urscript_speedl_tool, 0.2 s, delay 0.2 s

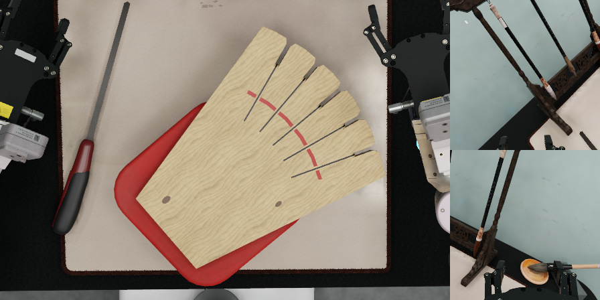R 229 690 116, -27 3 96, 90 -35 27, 72. L -222 730 105, 35 18 92, 77 50 -39, 56. Camera 852, 2 100 -9, 100 -2 0

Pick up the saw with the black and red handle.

speedl(in_tool([0.000, 0.000, 0.000, 0.00, 0.00, 0.00]), a=5) # right
rq_move(0) # right
speedl(in_tool([0.011, 0.045, -0.113, -0.60, -0.41, 1.25]), a=5) # left
rq_move(64) # left
